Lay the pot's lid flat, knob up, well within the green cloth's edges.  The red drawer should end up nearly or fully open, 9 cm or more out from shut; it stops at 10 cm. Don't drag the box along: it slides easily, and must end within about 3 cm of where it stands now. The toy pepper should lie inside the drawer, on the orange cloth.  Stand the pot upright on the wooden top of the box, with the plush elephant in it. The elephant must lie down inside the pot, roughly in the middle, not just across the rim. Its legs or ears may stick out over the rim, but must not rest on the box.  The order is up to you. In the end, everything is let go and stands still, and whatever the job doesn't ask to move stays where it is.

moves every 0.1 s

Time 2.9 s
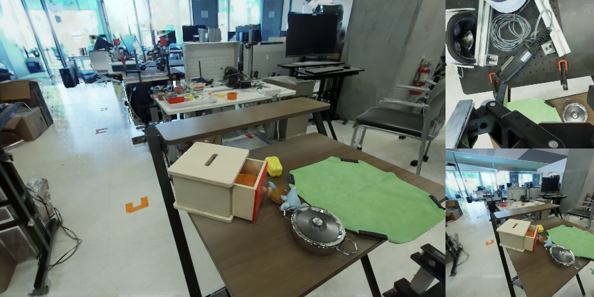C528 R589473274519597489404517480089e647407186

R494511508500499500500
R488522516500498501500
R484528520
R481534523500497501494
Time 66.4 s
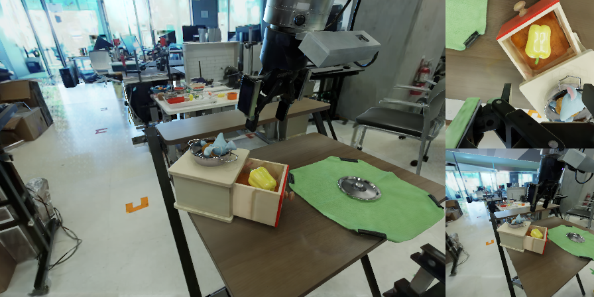C528 R521540350487597520421502439080e600413271

R507503489495499499500
R505505490495499499500
R504502492496499500500
R502500495497499500500
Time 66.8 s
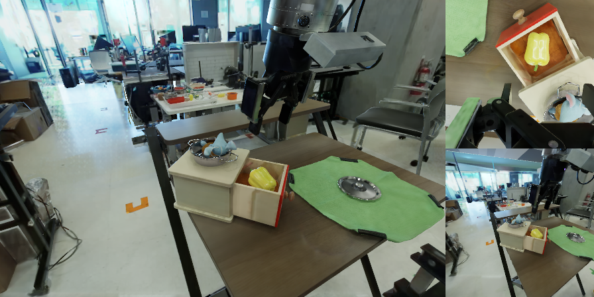C528 R522542348488598517421501439080e600413271

R501499497
R501499498
R500498499
R500498500
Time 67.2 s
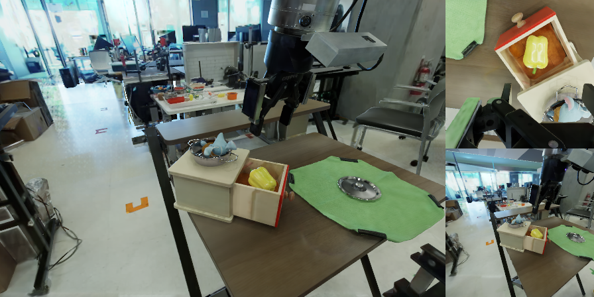C528 R522542347487598516421500438080e601413271

R500498500
R500498500
hold
hold
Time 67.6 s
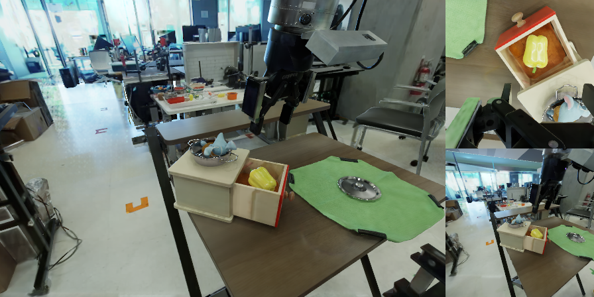C528 R522541347487598516421500438080e601412271

hold
hold
hold
hold
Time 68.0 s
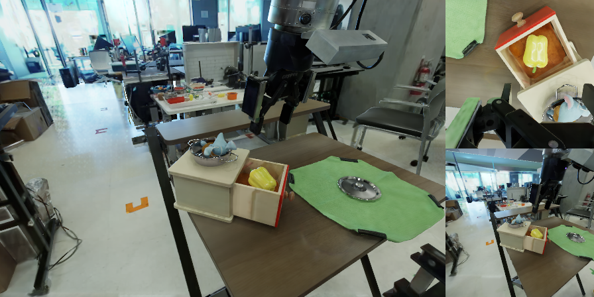C528 R522541347487598516421500438080e601412271

hold
hold
hold
hold
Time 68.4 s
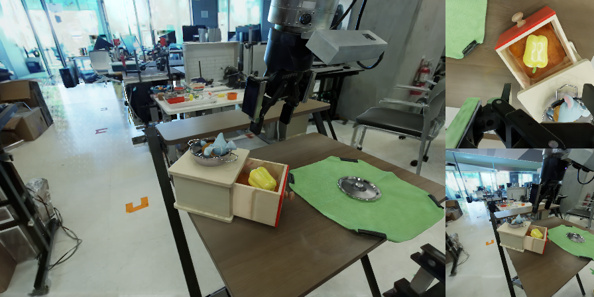C528 R522541347487598516421500438080e601412271

hold
hold
hold
hold
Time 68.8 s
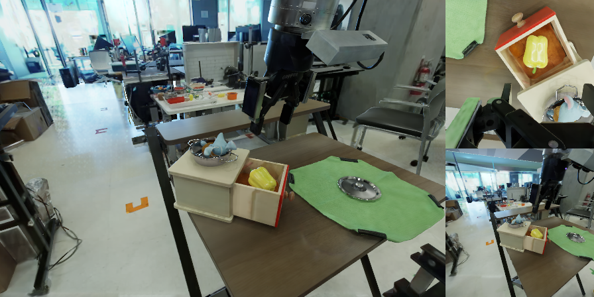C528 R522541347488598516421500438080e601412271

done
